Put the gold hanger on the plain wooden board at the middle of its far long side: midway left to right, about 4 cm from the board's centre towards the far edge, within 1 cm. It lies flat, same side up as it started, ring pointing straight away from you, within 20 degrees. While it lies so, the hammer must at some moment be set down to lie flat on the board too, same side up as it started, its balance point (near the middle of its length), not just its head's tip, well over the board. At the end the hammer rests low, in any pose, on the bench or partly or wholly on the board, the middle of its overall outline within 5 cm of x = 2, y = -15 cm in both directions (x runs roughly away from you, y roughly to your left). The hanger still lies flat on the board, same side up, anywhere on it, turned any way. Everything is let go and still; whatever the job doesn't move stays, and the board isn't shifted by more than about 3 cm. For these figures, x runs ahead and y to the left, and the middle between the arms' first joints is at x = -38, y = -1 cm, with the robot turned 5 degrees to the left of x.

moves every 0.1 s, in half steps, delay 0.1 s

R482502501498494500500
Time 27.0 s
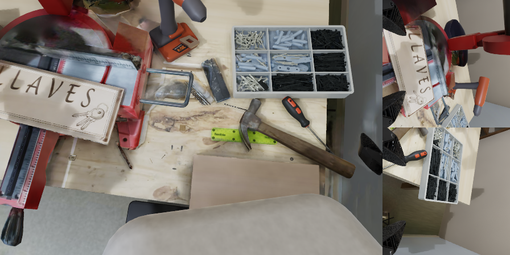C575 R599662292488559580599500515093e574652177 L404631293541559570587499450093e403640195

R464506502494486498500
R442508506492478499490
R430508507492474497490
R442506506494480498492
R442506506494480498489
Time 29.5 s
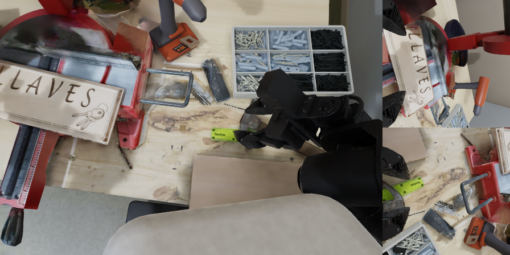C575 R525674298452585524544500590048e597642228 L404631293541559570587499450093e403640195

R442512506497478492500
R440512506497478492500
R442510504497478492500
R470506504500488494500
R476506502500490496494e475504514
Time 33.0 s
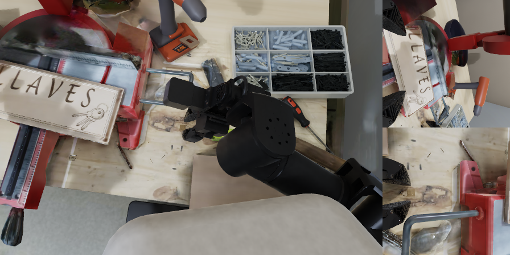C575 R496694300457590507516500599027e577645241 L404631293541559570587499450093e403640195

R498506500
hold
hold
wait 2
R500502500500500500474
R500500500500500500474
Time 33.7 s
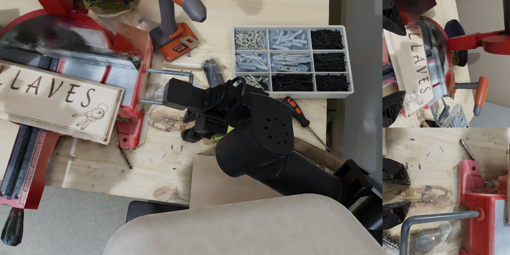C575 R496694300457590507516500599016e576645241 L404631293541559570587499450093e403640195

R500500500500500500483
R500500500500500500488
R500500500500500500488
R500500500500500500488
R508484495
R516468493
R522450493
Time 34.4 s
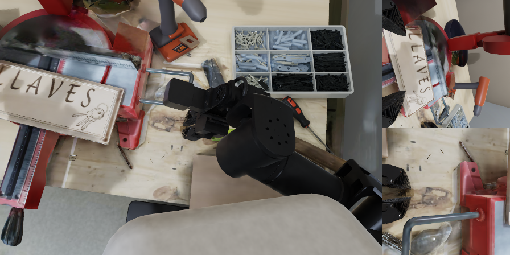C575 R498692299457590506516501599013e577644241 L404631293541559570587499450093e403640195

R523444490
R514464497
R504488502
hold
hold
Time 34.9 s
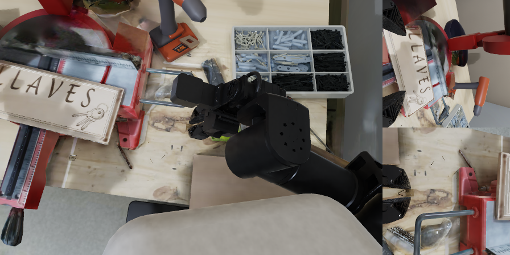C575 R500685298457590507516500599013e583641243 L404631293541559570587499450093e403640195

R513498489500486500490
R523496480500470500490
R531494482500466500490
R529492482500466500490
R531492484502468500490
R531494482502466500490
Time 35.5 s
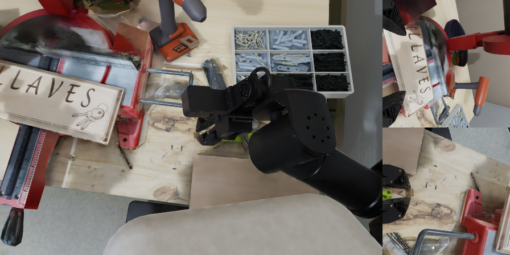C575 R506684292457590493485500599013e591638242 L404631293541559570587499450093e403640195

R531494480500466500490e547466507
R531496482500468500490e545460511
R533498486502466498490
R531500482500466498490
R531500482500466498490
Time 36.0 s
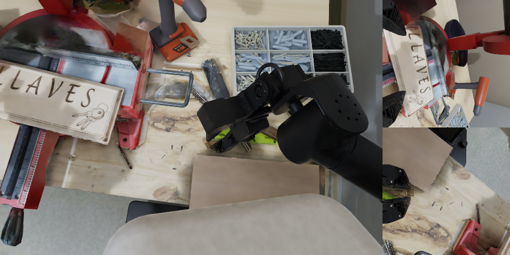C575 R513682286461590480453500588013e601631243 L404631293541559570587499450093e403640195

R531500482500466500490
R531500480500466500490e525464514
R531502480500466498490e525460518
R533502484502466498490
R531504482500466498490
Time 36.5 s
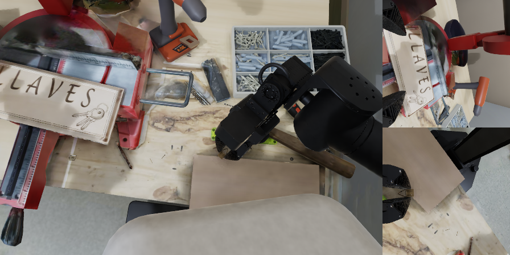C575 R520682280469590469427499568013e605624245 L404631293541559570587499450093e403640195

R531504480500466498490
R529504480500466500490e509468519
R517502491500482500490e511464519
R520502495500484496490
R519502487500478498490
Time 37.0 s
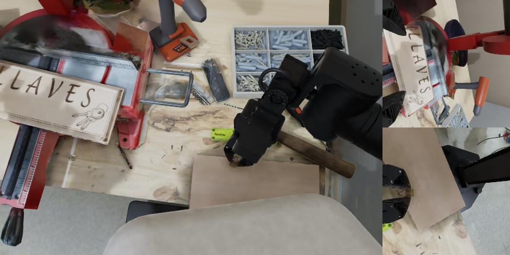C575 R526683276479590462412500548012e607618248 L404631293541559570587499450093e403640195

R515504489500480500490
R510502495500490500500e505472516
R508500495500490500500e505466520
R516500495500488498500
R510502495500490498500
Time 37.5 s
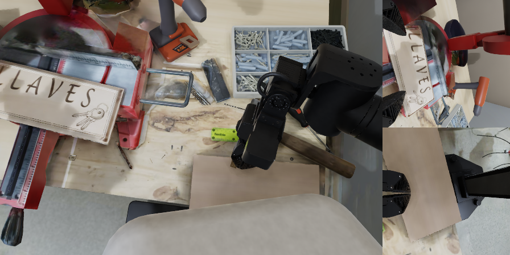C575 R529683273484590459407500536000e608614251 L404631293541559570587499450093e403640195

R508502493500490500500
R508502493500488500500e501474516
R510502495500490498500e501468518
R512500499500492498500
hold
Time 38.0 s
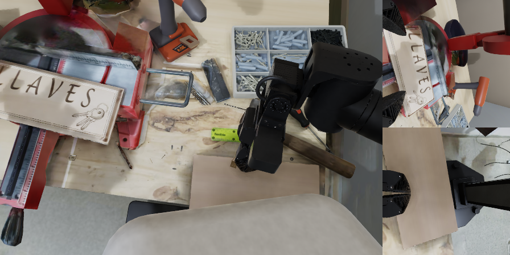C575 R531683272488590458404500527000e608611253 L404631293541559570587499450093e403640195

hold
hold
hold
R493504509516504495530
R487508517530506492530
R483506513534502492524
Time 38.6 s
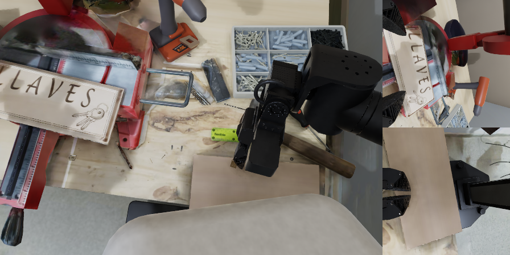C575 R530685274490594468405500530021e608610253 L404631293541559570587499450093e403640195

R485506513533504490509
R485508511531504490500
R486510507528502492500e497492508
R488508501518500495500e497490508
R494508498510498497500
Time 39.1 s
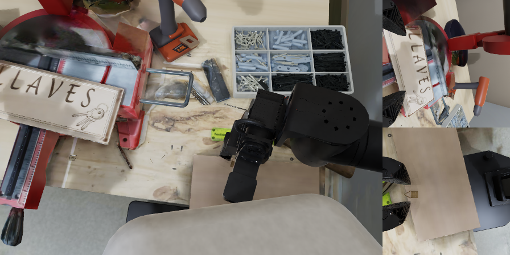C575 R527687277498600493406500533030e609609253 L404631293541559570587499450093e403640195

R496510500508500497500
R496510500508500497500
R496510496
R498512496
R498512498502500500500
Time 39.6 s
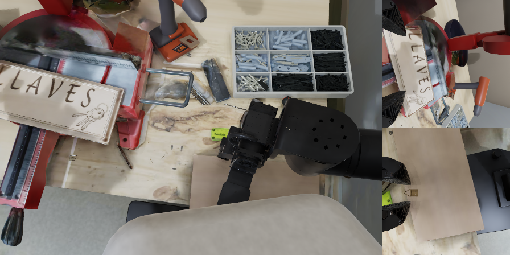C575 R527689278500600499406500533030e608609254 L404631293541559570587499450093e403640195

R500510498e498492506
R498506496e500490506
hold
hold
hold
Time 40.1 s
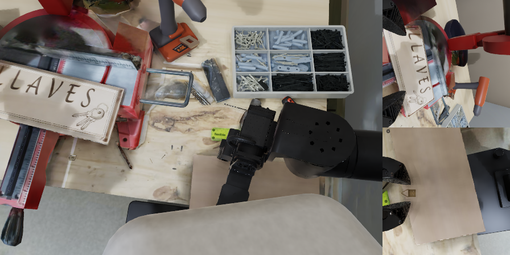C575 R527691278500600499406500533030e607609254 L404631293541559570587499450093e403640195

R498500496502500500491
R498500494502500500491
R498500494500500500473
R500500498500500500477
R500500498500500500487
R500500498500500500488
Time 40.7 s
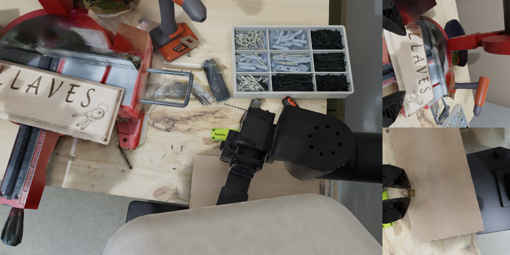C575 R526690277500600500406500533013e608609254 L404631293541559570587499450093e403640195

R500500498498500500488
R502502498498500500488
R512496497500498500490
R524492492500494500490
R533492490500490500490
R535496490502490500490
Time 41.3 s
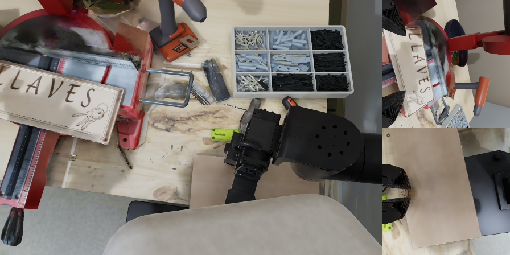C575 R531689275500600500404500528013e611607252 L404631293541559570587499450093e403640195

R533500490500492500490
R520500493
R516500495500496500490
R516500493500494500490
R518500495502496500490
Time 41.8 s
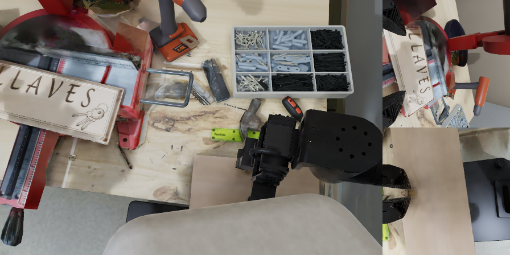C575 R536690273500600499403500523013e615605248 L404631293541559570587499450093e403640195

R514500497502496500490
R512500495
R506500498
R506502498
R508504497
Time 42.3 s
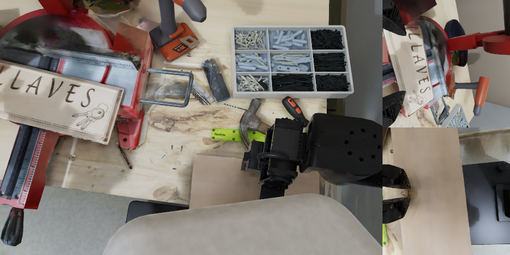C575 R538690273500600500402500521013e617604246 L404631293541559570587499450093e403640195

R510506497500498500490
R506504498
R504502500
hold
hold
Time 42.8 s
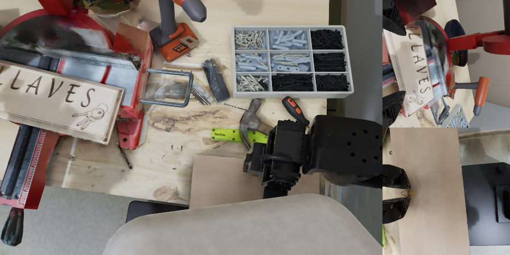C575 R539690272500600500402500520013e618604246 L404631293541559570587499450093e403640195

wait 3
R500502500500500500518
R500500500500500500518
R500500498500500500515
R500500498500500500506
hold
hold
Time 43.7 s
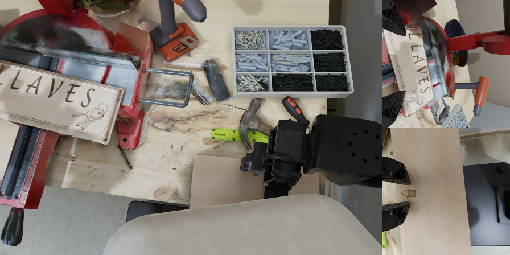C575 R539690272500600500402500520030e618603245 L404631293541559570587499450093e403640195

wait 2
R500476498498500500507
R502450500498502500507
R507448514498518502510
R511462519496534502507
R515478519494538502506
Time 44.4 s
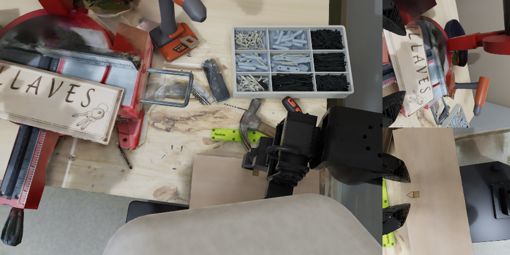C575 R541682273499600497406500533040e620601244 L404631293541559570587499450093e403640195

R513486515494538504500
R515494513494538504500
R515496513494538504500
R515498515492538505500
R513496515494538506500
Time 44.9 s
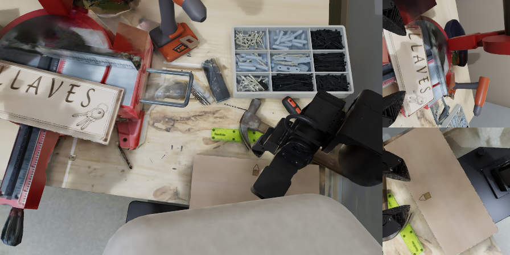C575 R545681276494599491423501564042e623601240 L404631293541559570587499450093e403640195

R515498517496538506500
R515498513494538506500
R513496513495538508505
R513496515497538508505
R515496515496538506505
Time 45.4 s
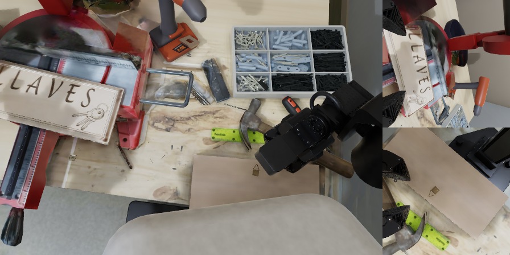C575 R549680280484598491451500587046e625601235 L404631293541559570587499450093e403640195

R513496515497536508500
R513496515499538508500e508514475
R515496515499538508500e506514476
R511498511499538510500
R515496515499538508500
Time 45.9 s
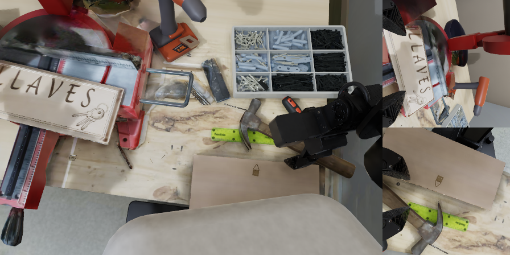C575 R553680284475597496485500599048e627603230 L404631293541559570587499450093e403640195

R515496515499538508505
R515496517501538508505
R515496515503538510505
R513494515503538510500
R509496509500522504500
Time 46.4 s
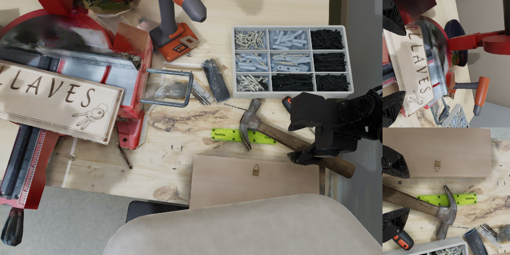C575 R557680287468594507520500598053e629604225 L404631293541559570587499450093e403640195

R505496510502518504500
R505496510502522506500
R509496509502522506500
R507498508502514504500
R504498506500512504500
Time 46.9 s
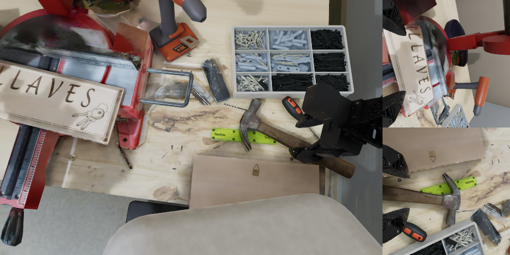C575 R559679289466593513536500593054e629606221 L404631293541559570587499450093e403640195

R506498506500516504500
R507496510502518504500
R505496510502518504500
R503498508502512504500
R500498504
